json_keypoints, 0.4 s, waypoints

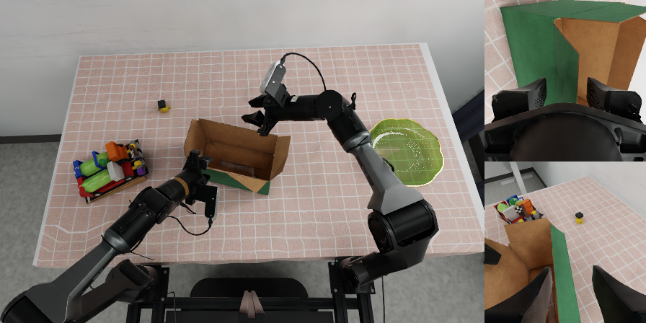R 391 -22 270, 33 75 -57, 91 -41 -1, 41. L 270 101 185, 60 -37 -71, 69 -20 69, 46. Camera -6 1 915, 37 0 -93, -4 -100 -2
{"right": {"points": [351.8, -111.9, 338.8, 363.5, -9.1, 270.8, 419.1, -34.0, 270.0]}, "left": {"points": [197.4, 146.0, 269.7, 292.6, 94.5, 208.1, 246.6, 107.6, 162.0]}}

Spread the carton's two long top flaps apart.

{"right": {"points": [369.7, -74.0, 296.5, 361.9, 31.6, 232.2, 420.1, 13.6, 224.9]}, "left": {"points": [199.5, 144.2, 275.6, 297.3, 91.4, 219.3, 252.1, 102.8, 170.5]}}
